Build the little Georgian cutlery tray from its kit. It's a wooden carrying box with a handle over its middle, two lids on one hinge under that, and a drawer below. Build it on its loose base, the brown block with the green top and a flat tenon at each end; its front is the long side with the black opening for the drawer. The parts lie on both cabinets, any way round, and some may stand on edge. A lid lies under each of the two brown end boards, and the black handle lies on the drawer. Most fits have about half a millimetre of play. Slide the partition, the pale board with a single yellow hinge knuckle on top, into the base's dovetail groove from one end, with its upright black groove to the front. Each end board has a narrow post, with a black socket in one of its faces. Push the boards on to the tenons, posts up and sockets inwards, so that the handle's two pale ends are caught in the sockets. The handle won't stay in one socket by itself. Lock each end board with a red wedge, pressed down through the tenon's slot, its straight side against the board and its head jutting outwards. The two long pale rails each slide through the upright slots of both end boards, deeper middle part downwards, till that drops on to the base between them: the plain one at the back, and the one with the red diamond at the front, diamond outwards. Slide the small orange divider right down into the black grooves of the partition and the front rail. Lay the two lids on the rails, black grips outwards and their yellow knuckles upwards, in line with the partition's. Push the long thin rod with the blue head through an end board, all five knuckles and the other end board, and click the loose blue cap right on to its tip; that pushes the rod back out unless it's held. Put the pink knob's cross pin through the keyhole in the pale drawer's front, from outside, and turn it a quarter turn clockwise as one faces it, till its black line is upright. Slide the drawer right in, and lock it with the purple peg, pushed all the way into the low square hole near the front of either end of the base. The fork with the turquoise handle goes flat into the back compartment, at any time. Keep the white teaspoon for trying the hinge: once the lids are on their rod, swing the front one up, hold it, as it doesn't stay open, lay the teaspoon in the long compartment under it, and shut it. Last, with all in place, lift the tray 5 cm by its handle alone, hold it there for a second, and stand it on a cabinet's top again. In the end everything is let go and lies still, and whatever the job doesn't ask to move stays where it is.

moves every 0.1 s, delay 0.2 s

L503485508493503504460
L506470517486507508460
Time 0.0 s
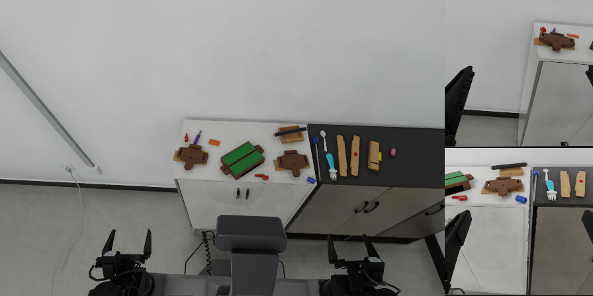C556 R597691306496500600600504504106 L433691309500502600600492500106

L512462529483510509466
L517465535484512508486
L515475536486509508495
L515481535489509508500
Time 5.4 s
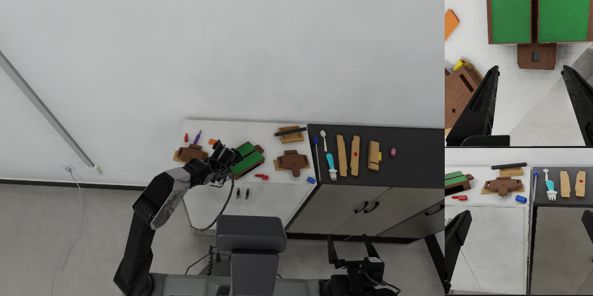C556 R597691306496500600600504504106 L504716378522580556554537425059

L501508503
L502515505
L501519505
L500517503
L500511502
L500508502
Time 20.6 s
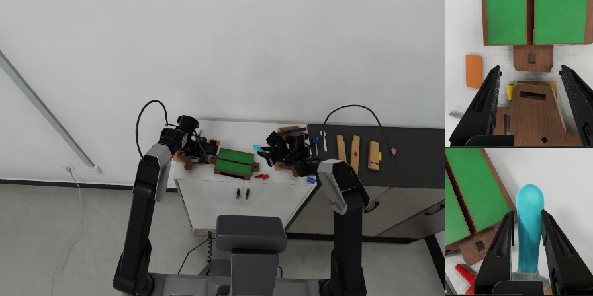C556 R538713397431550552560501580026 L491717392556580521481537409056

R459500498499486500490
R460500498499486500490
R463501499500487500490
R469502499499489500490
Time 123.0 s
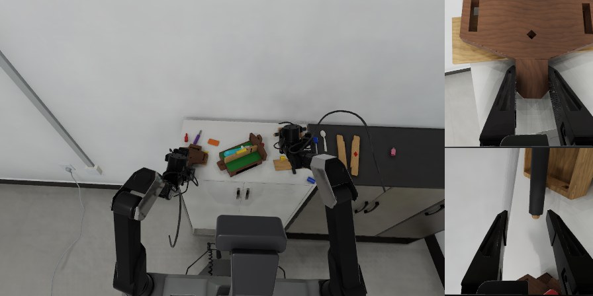C556 R565716421496553585512585448038 L467726387517564575597502477028

L501501499499501500473
hold
hold
hold
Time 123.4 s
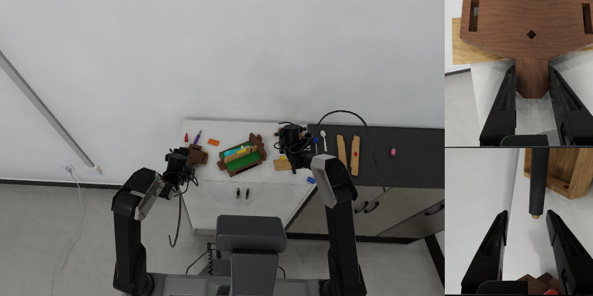C556 R565716421496553585512585448038 L467726387517564575597502476028

hold
R499505505 L500491500
R499510509501500500500 L500484500
R499513510 L500481500
R500517508 L500479503
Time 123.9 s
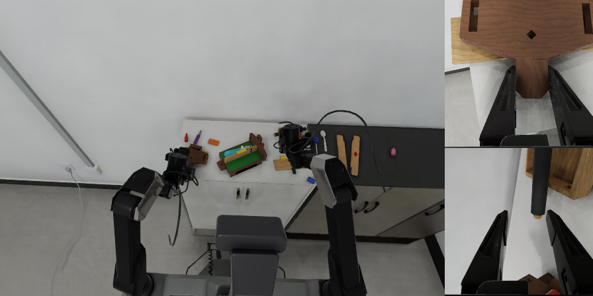C556 R565716422496552585512585449038 L467725387517566573597502476028

R501512508 L500483503503500500490
R501509507 L500489502
R502508506 L499494501
R502509506 L499496501
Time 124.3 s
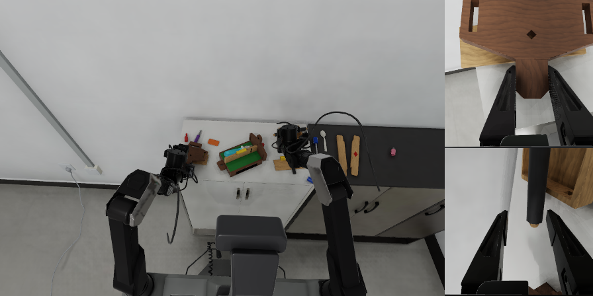C556 R564720425496552586512585449038 L467720387517565574597502475028

R502509506 L499497501
R502509506 L500497501
R502507504 L499497501
R503505502500500500461 L500497501
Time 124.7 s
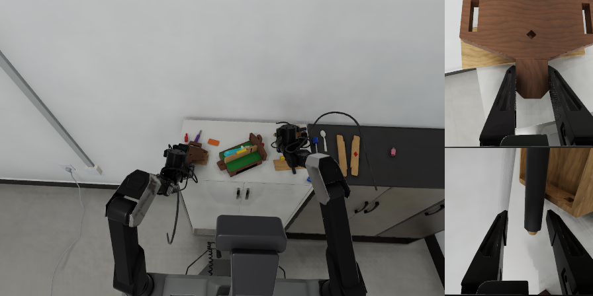C556 R564722427496551586512585449038 L467720387517565574597502475028

R503503501501500500461
R503502501501501500475
R503502501500501500484
R502502501499500500484
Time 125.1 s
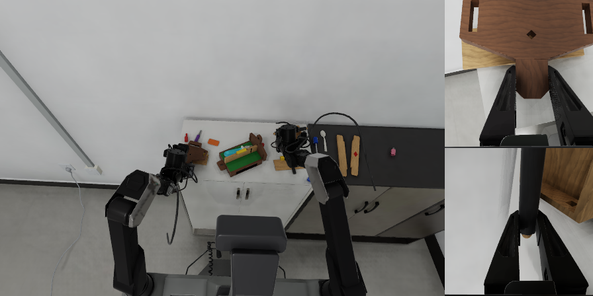C556 R564722428495550586512586451017 L467719387517565574597502475028

R502501500500500500484
R502501500
hold
hold
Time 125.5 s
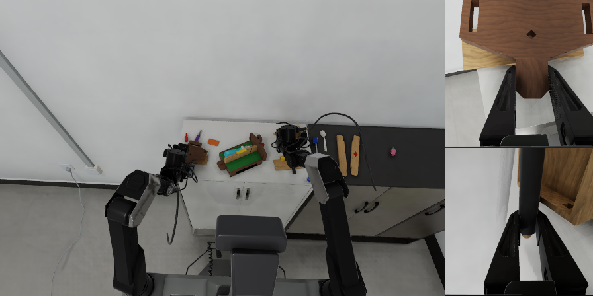C556 R565723428495551586512586450016 L467719387517565574597502475028

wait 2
R498485499500499499490
R496470498501498498490
R495470499502498498490
R491469497504493493490
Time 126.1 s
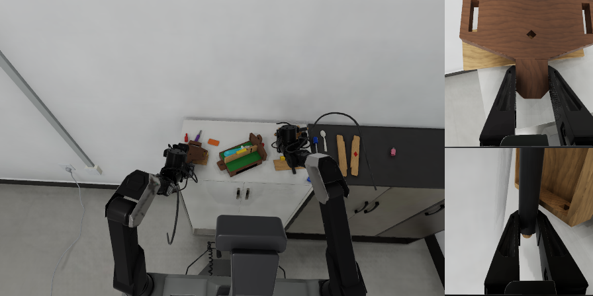C556 R565723427496552585514585448016 L467719387517564574597502475028

R487475492503489488490
R483479489502487486490
R481478488502486486490
R482479488503487486490
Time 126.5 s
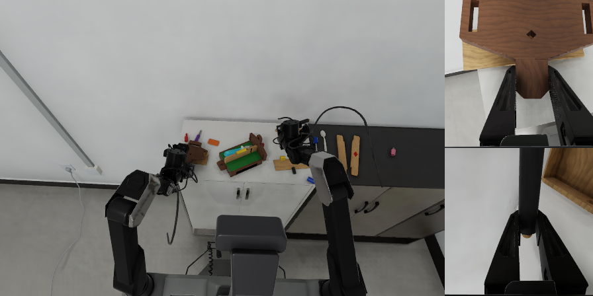C556 R564713426494550586529583453016 L467719387517564574597502475028

R483479488503487486490
R483479487503487486490
R484479486503487486490
R484480486504487486490
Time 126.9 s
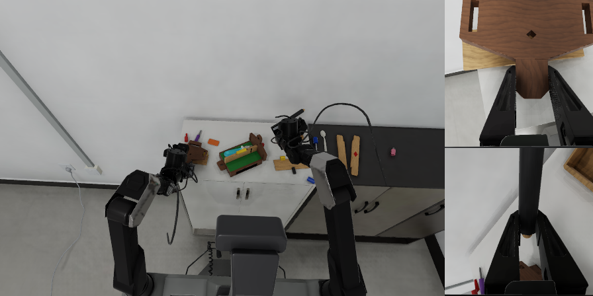C556 R559706422490550586554575463016 L467719387517564574597502475028

R484480486504487486490
R484481485504486486490
R485480485504486486490
R486481485504487486490
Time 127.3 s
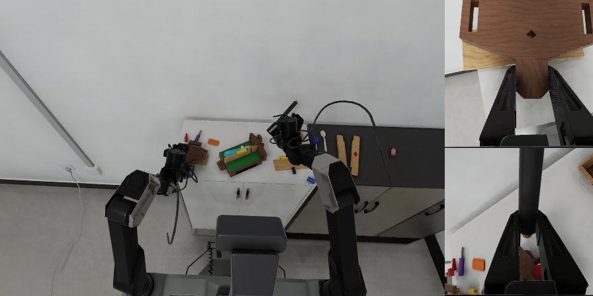C556 R554700418485549586575562477016 L467719387517564574597502475028

R486480485505487486490
R485481484505487486490
R486481484505487486490
R486481483505487486490 L502495501498495494490
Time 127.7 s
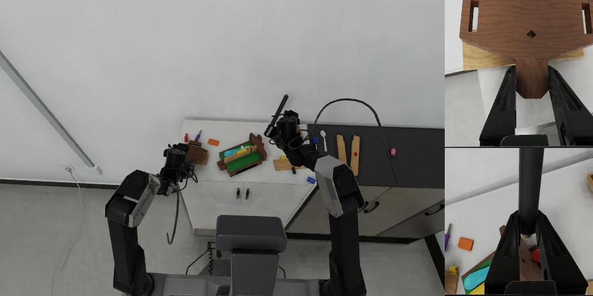C556 R550694414481548585589545495016 L467719387517564574597502475028

R487482483505487486490 L504489502496491487490
R487482483505487486490 L505484503496489485490
R488482483505487486490 L505484503496489485490
R488482482506487487490 L505486503496489486490
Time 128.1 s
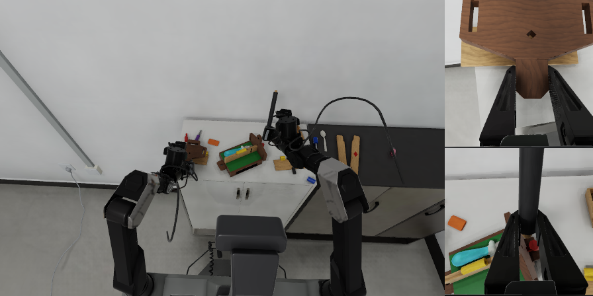C556 R546689409477548585596524513016 L467716388517565574598491485028

R488482482506487487490 L506487503495490486490
R489483482506487486490 L507486502495490485490
R490483482507487486490 L507485503496490485490
R490484482507488487490 L506485502496490485490
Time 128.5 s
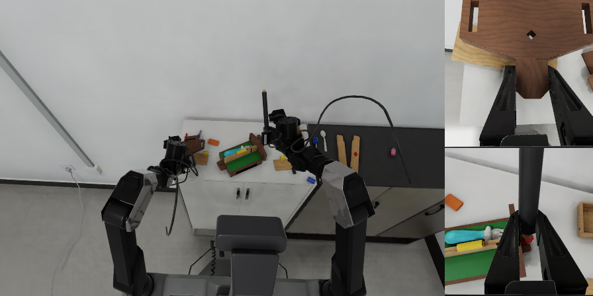C556 R543683403472547584595502530016 L468711389519566572595470503028

R490484482507488487490 L506486502495490485490
R490485482507487487490 L506487502495490485490
R491487483507487487490 L506486503496490485490
R491488484507488487490 L506486503496489486490
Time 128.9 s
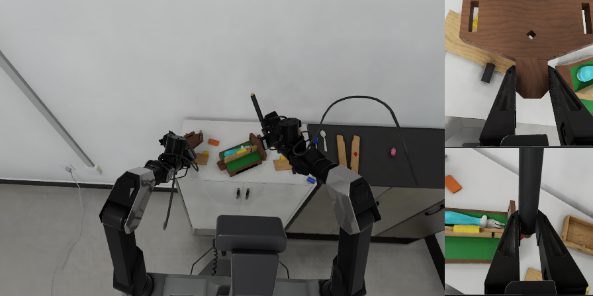C556 R541678398468546583587479545016 L470705390521567571585451520028

R491489484508488487490 L506486503495489486490
R490490485508487487490 L507486502495490485490
R491491486507487487490 L506487502495490485490
R491492488508488487490 L505488502495490486490
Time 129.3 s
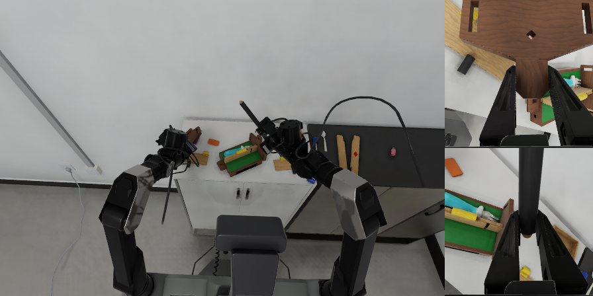C556 R538675393464545582572458555016 L472700392524567571568437537028

R491493489508488487490 L505488503495489486490
R490497491508488487490 L506488503495489485490
R491498492508488487490 L507489503495490485490
R491504495508488487490 L507489503495490485490
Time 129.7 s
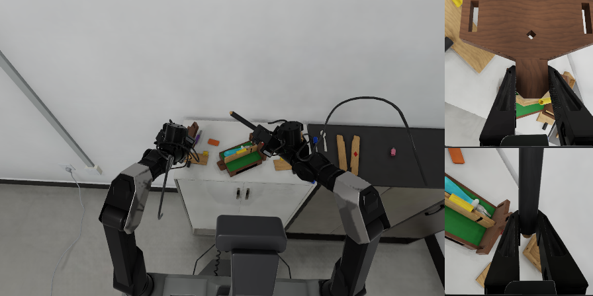C556 R536673390460544580552439560016 L474694393526566570546428551028

R491507497508488487490 L506488503495490486490
R492512501508488487490 L506488502495490486490
R492515504508489487490 L507488502495490485490
R493525511508489487490 L507489502495490485490
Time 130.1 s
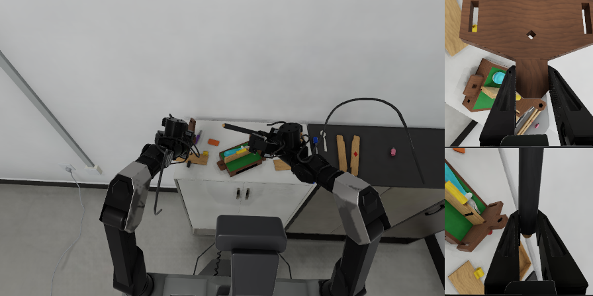C556 R533674389455543578528424558016 L475689394529565570521424562028

R492532516508489487490 L507488503495490486490
R496540520507490487490 L507489502495490487490
R497541518506491488490 L507490502496492487490
R499533514504494491490 L505494501497494491490
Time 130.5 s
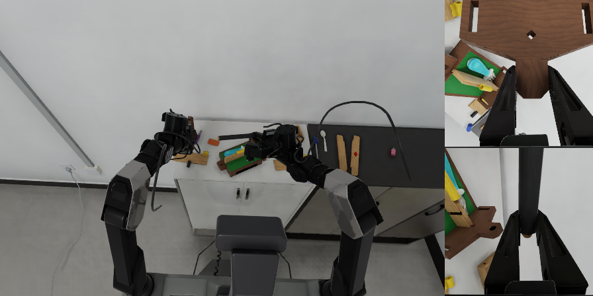C556 R530681393450541576503413549016 L477684396531564571495427568028

R500527510503495493490 L504495501497495493490
R500523509504495494490 L504496501497495493490
R500520508504496495490 L504496501497496494490
R500518506503496496490 L503498500498497495490
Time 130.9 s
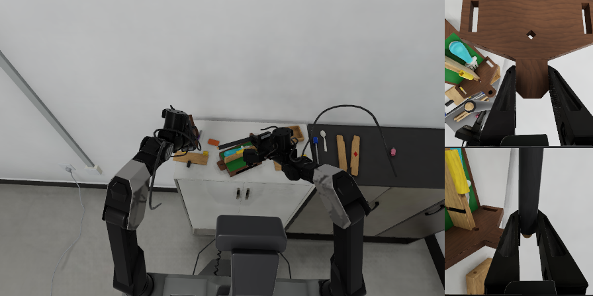C556 R530693398449542575488410542016 L478680396532562571478431569028

R500516504501497496490 L503499500498498496490
R501512503501498497490 L503501500498498497490
R502508503 L503502499
R503506502 L502502499
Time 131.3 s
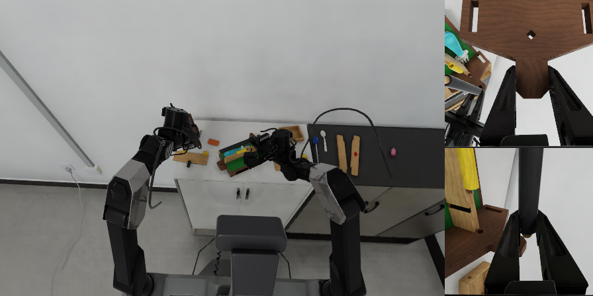C556 R530698400448542574480409538016 L479678397533562572470435570028

R505507502 L502503499
R505507502 L501503499
R504506502 L501503499
R502504501 L501503499
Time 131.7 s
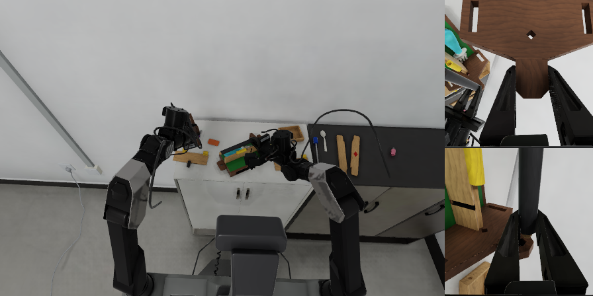C556 R531700401447542574480409537016 L479678397533561572469435570028

L501502499
hold
hold
hold
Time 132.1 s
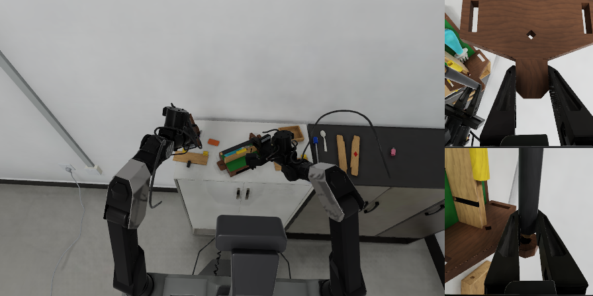C556 R532701402447542574480409537016 L479678397533562571470436570028

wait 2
R502501501499500501490
R504501502499500503490
R505501503
R505501502
R503500501
R502499502
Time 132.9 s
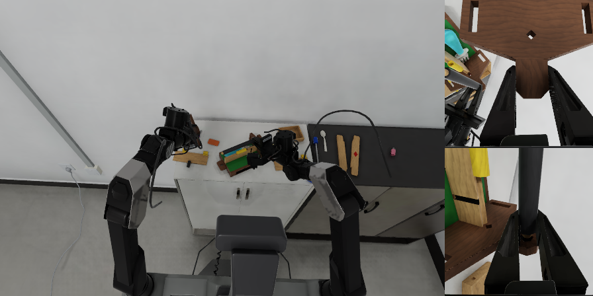C556 R533702402446541573481409538016 L479678397533562571470436570028

R504499503
R506499503
R505500502
R504499502
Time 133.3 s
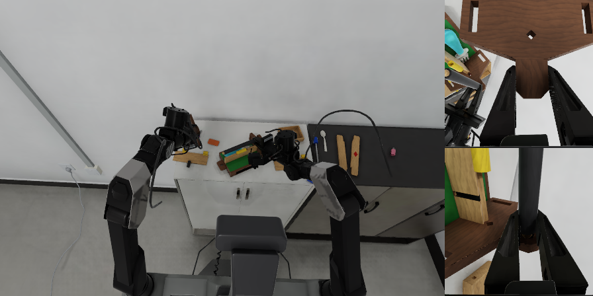C556 R534702402446541573482409538016 L479678397533562571470436570028

R503499502
R503500502
R503500502
R503500501
R503500501
hold
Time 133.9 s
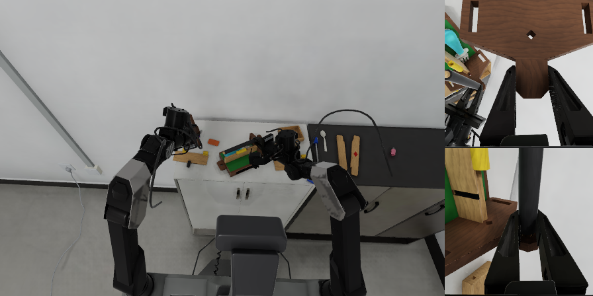C556 R534702403445541573482409538016 L479678397533562571470436570028

hold
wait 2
L506511494493500496490
L512521488486499491490
L515526486483499490490
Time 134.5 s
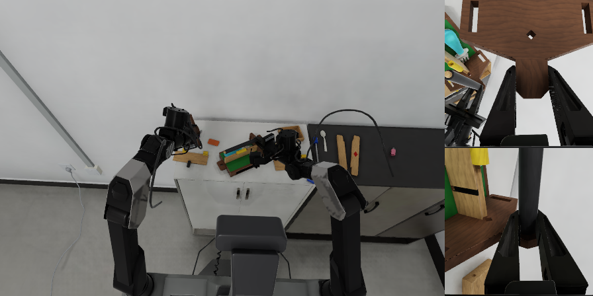C556 R535702403446541573482409538016 L480679396533563570469437571028

L514527487482500491490
L514526486482500490490
L514526486483499490490
L514528486483499491490
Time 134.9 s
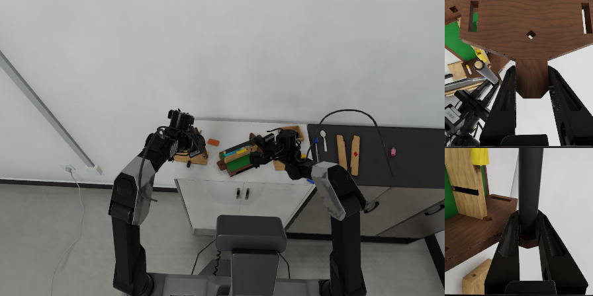C556 R535702403446541573482409538016 L485688390542573554461461583028

L513527486483499491490
L508518491489500494490
L506516492491500496490
L506515492491499495490
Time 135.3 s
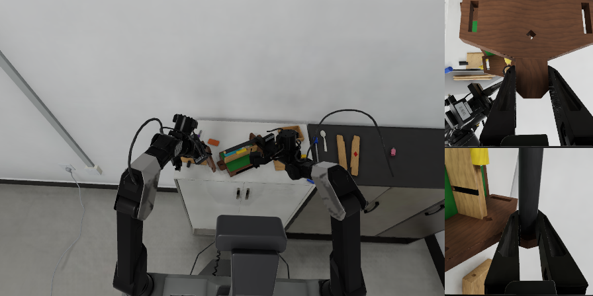C556 R535702403446541573482409538016 L490697385551577538456485589028

L506514493491499495490
L505512495493500496490
L503509497495500498490
L503505500
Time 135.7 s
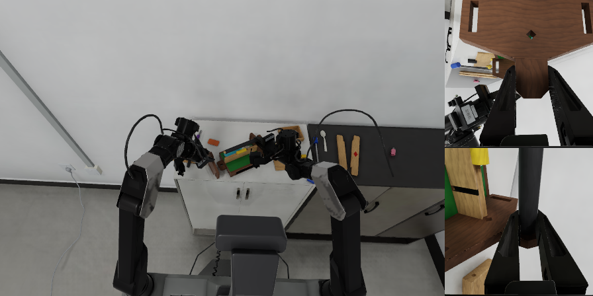C556 R535702403446541573482409538016 L493702382556577530455499589028

L504501502
L507499504
L507500505
L507500505
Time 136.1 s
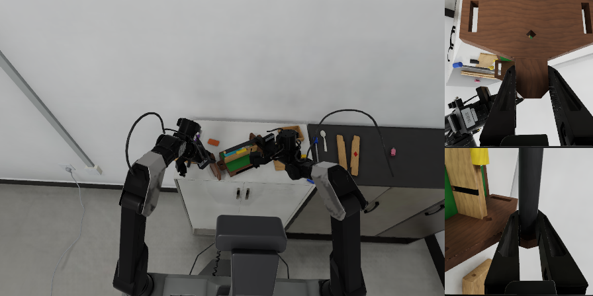C556 R535702403446541573482409538016 L494704382557578527455502589028

L504500503
L502500502
hold
hold
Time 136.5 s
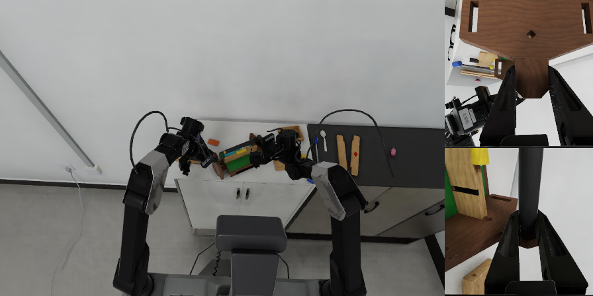C556 R535702403446541573482409538016 L497704383557578526455503589028

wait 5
L502499501501500500490
L504498503
L506499503
L505499503
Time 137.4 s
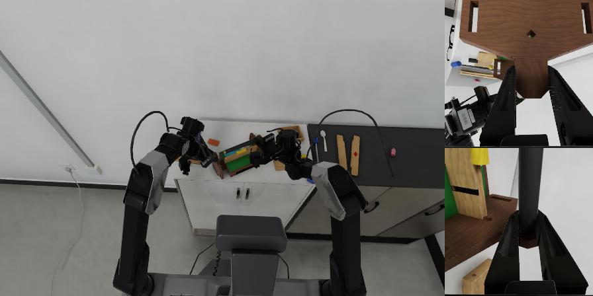C556 R535702403446541573482409538016 L497704383557578527455502589028

L505501502
L506501503
L505500502
L506500502
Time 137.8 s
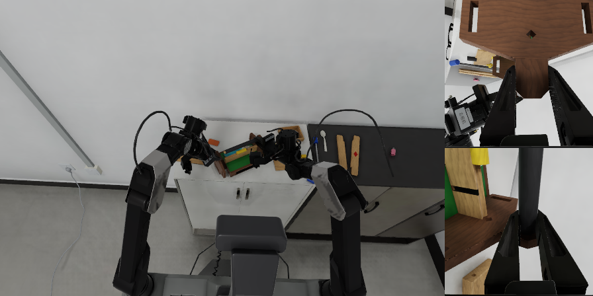C556 R535702403446541573482409538016 L499703384557577528455502589028

L506500503
L506499503
L504499502
hold
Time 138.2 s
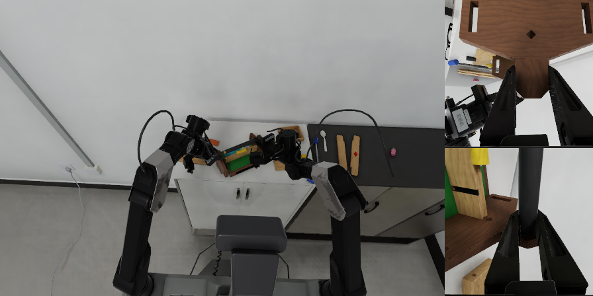C556 R535702403446541573482409538016 L501704385557577527455502589028

hold
hold
R499500500500501499490 L502500501
R499500499 L503500502
L503500501
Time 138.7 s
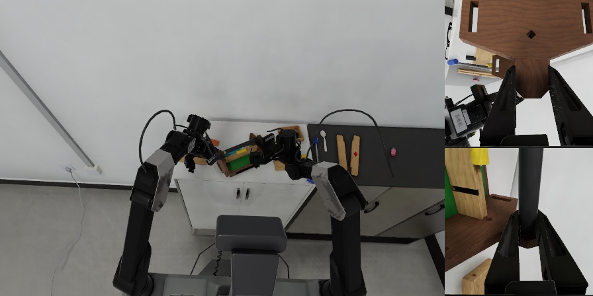C556 R535702403446542573482409538016 L502704386557577527455502589028

hold
hold
hold
L501501500
